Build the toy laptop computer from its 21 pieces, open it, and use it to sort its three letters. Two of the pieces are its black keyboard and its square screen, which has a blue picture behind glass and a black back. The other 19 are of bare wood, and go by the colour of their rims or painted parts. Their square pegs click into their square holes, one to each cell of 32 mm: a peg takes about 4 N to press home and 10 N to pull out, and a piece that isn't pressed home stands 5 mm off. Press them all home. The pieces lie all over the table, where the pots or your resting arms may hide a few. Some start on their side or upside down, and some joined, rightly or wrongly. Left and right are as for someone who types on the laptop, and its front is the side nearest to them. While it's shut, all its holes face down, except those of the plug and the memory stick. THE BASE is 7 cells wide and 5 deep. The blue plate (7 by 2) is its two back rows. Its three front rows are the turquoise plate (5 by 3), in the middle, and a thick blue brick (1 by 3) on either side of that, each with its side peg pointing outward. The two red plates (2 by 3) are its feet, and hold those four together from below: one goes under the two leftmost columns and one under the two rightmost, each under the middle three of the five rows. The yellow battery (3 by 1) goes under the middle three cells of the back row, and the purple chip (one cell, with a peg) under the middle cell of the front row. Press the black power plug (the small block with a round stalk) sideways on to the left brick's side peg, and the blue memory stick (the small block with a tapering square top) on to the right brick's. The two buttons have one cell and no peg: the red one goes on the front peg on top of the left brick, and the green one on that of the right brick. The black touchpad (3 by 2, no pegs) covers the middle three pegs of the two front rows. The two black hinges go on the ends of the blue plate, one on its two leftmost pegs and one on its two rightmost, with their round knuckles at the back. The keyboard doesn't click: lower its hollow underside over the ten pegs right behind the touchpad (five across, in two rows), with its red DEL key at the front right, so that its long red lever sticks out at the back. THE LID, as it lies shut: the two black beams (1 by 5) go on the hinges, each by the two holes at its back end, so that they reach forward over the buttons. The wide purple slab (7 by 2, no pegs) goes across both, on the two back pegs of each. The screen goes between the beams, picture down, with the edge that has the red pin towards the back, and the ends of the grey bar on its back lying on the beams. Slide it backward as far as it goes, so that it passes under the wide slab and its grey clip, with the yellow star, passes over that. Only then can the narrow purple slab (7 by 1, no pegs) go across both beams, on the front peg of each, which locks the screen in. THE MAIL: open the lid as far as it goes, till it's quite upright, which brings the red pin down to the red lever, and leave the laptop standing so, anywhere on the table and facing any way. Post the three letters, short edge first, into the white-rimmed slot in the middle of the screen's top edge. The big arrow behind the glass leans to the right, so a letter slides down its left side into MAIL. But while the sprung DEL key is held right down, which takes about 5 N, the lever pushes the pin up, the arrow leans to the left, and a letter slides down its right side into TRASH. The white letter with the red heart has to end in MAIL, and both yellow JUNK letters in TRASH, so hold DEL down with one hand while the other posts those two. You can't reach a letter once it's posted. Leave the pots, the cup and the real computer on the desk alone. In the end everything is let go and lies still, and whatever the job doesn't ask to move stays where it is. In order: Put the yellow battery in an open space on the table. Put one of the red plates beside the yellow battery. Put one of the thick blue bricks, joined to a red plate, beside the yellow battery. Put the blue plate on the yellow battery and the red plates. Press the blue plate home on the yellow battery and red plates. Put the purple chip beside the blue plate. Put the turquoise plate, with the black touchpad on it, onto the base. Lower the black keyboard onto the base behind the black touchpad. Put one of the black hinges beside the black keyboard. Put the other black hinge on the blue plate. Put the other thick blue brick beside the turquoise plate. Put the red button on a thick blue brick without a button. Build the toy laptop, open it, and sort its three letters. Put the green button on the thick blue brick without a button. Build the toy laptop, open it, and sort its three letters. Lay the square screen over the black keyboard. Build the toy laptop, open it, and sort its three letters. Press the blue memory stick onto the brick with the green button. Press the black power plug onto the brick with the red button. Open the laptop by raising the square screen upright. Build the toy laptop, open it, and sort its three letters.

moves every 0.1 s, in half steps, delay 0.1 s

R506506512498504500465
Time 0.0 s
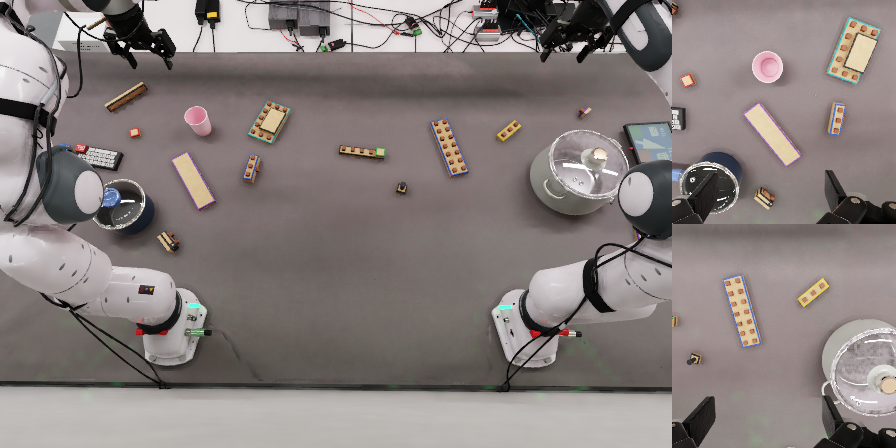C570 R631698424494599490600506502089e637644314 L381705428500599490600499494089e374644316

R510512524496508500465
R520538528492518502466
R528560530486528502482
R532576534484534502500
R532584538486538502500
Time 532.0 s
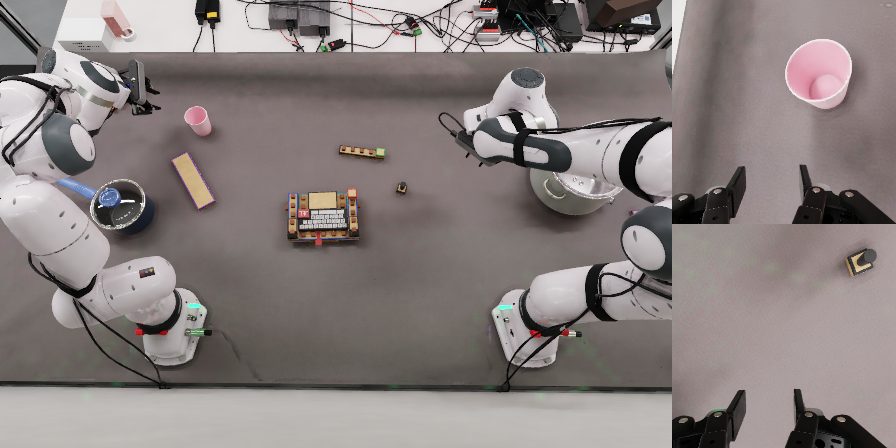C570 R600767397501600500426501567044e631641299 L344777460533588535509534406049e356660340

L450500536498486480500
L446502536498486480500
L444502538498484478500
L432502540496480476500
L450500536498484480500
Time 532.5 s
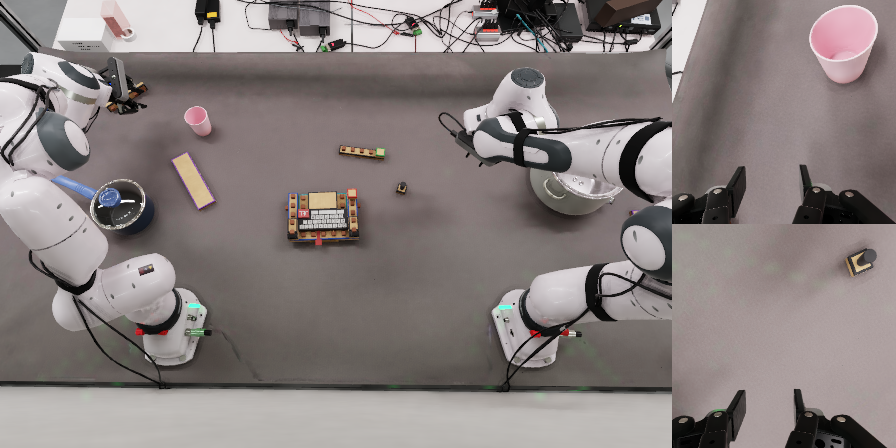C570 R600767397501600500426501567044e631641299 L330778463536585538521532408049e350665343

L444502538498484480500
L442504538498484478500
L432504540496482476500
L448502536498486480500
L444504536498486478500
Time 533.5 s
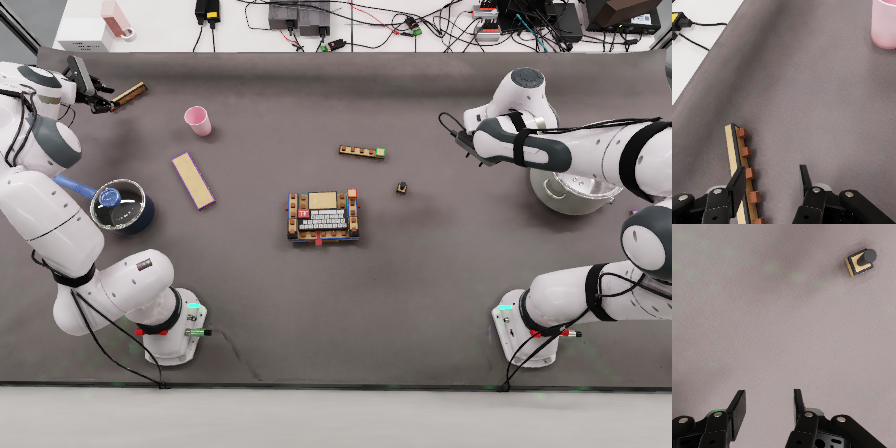C570 R600767397501600500426501567044e631641299 L304782468541581543542525413049e337678348

L492494512496492480500
L500490504494492480500
L500488500494492480500
L500488500494492480500
L502488500494494480500
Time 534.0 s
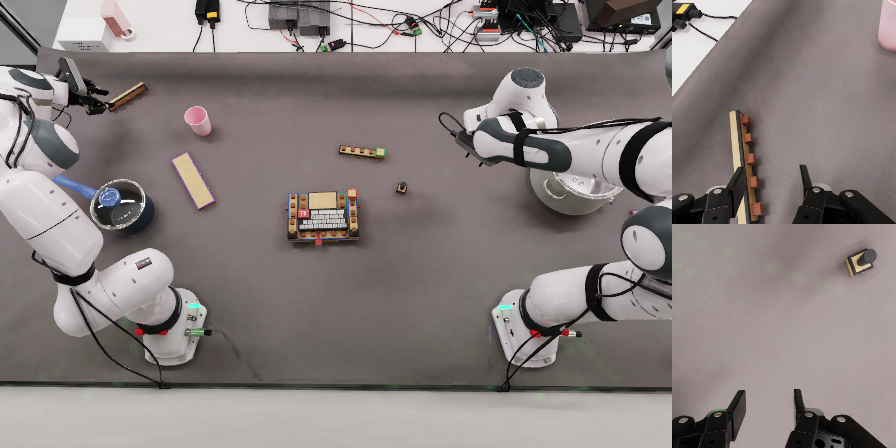C570 R600767397501600500426501567044e631641299 L301783466544579542548519414049e334680348

L502490500494494482500
L504490506496494484500
L508490510498496486500
L512490514500498488500
L514490516500500490500
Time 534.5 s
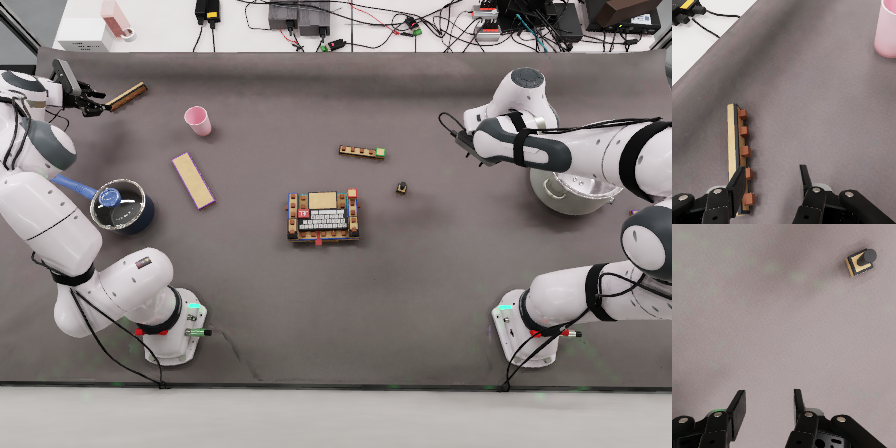C570 R600767397501600500426501567044e631641299 L299783464546578541551515415049e333681347

L514488516500500490500
L514488516500500492500
L514488516500500492500
L514490516500500492500
L514490516500500492500
L514490516500500492500
L514490516500500492500
L514490516500500492500
L510492514500500492500
L506496512
L502500508
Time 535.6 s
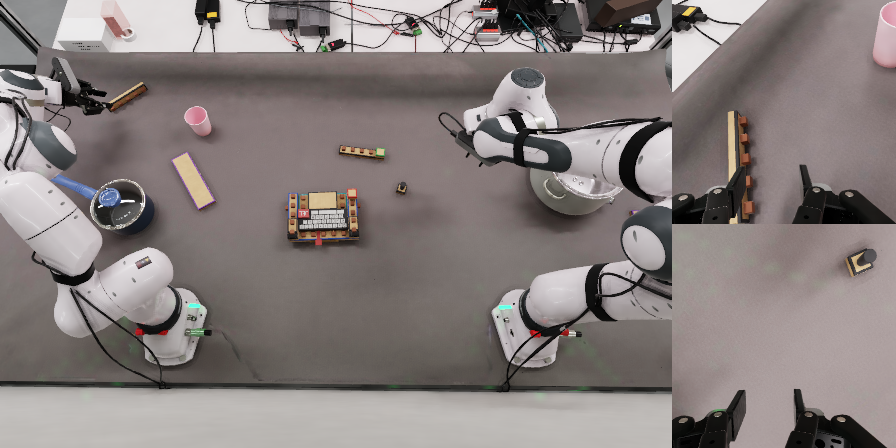C570 R600767397501600500426501567044e631641299 L301781465549577541551513415049e332682348

L502500504
hold
hold
hold
L476508512500496498500
L450520524502492496500
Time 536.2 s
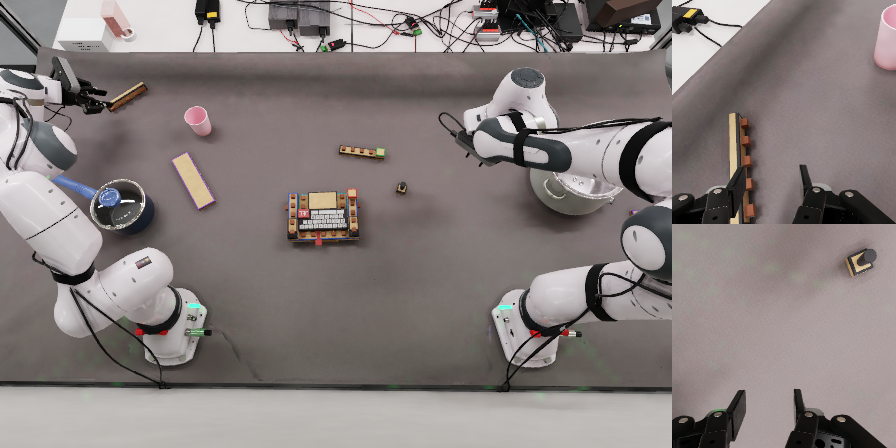C570 R600767397501600500426501567044e631641299 L301781466550576542552513415049e331685349

L428528534502490496500
L430532534502490496500
L436536528500490490500
L446536522498490486500
L452532518498488486500
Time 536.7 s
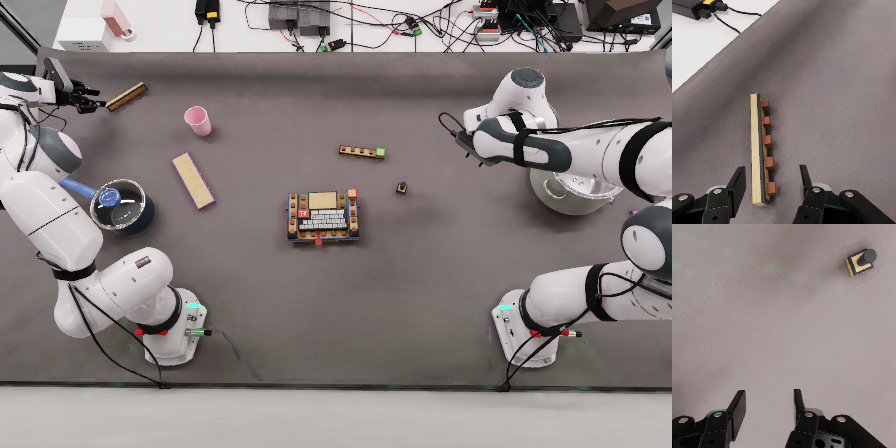C570 R600767397501600500426501567044e631641299 L291787470550575544557510419049e327695351

L456526514498490488500
L462520512498490490500
L468514512500492490500
L474508510500494492500
L484508506498494492500
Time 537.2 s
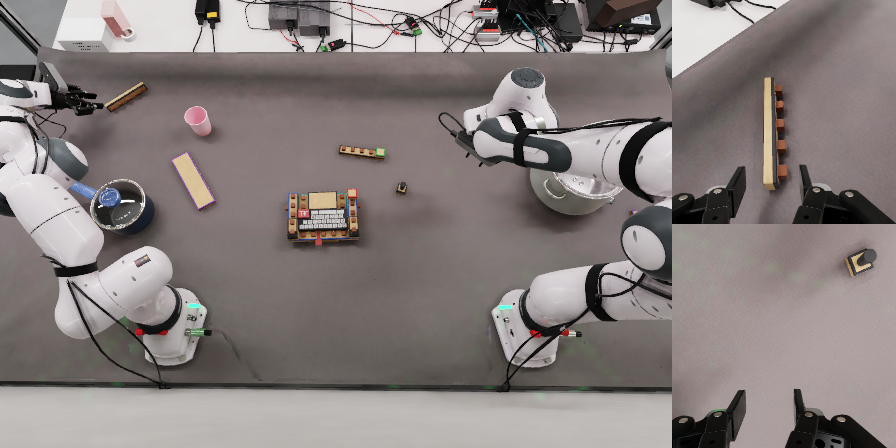C570 R600767397501600500426501567044e631641299 L285791471552573545562504422049e323706352

L494508504496492490500
L498506502496494490500
L498502504498494494500
L498500508
L496498506
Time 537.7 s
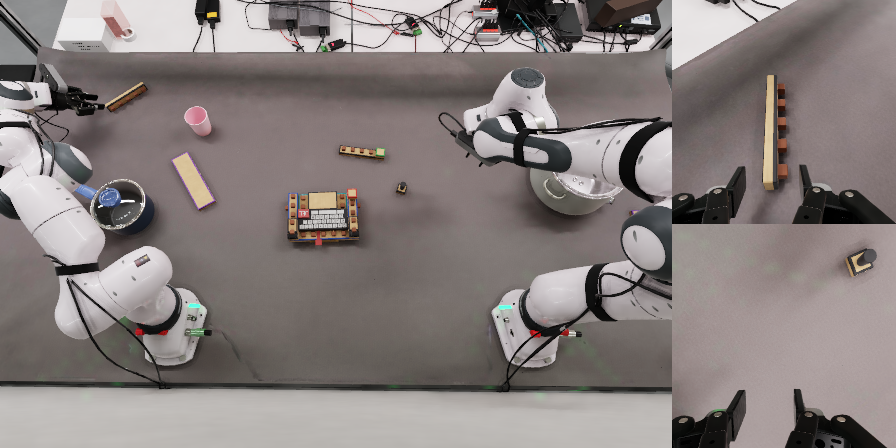C570 R600767397501600500426501567044e631641299 L286793472554572544564499423049e323711352

L496496506
L496496506
L496496506
L496498506
L496498504
L496498504
L496500504
L496500504
L496500504
L496500504
L496498504
L496498504
L494498502
L494500502
L494500502
L500510506
L506520508
L510526514
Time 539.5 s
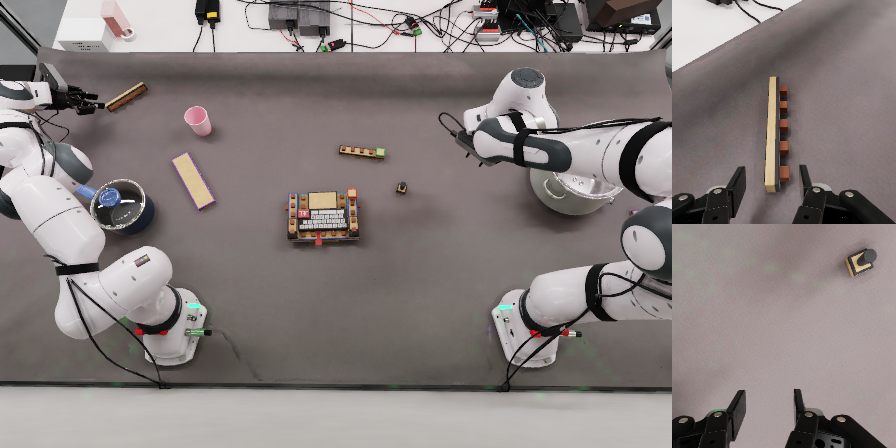C570 R600767397501600500426501567044e631641299 L286793472554571545564499424049e323712353

L512528520
L512526526
L512524528
L510524528
L508522526
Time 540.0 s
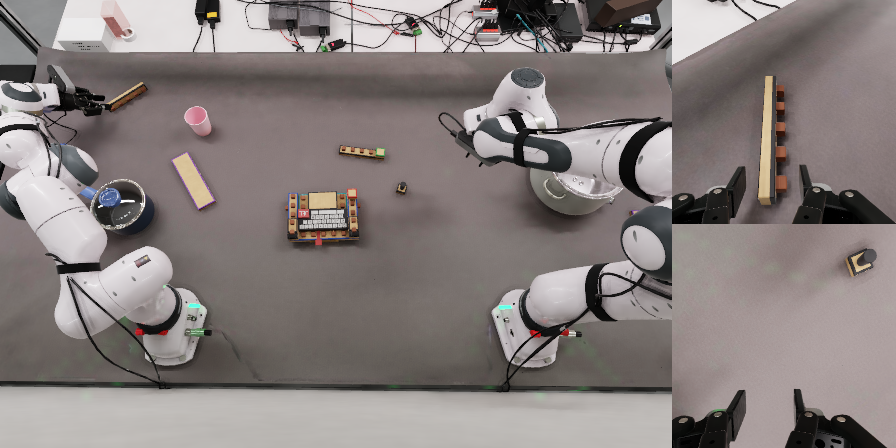C570 R600767397501600500426501567044e631641299 L290798475555571544564498423049e324716354

L504516522
L502514518
L500512518
L500510516
L500510516e504508504
